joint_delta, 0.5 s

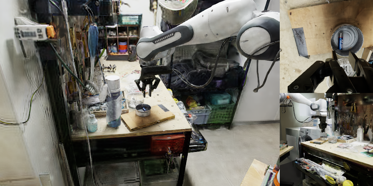R joints 4 21 -8 -94 4 116 22, 665 -23 125, 1 0 -100, 45 89 0, 30. Camera 74 631 564, 63 -64 -44, -71 -70 1

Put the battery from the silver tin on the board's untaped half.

R503521499535498481518501
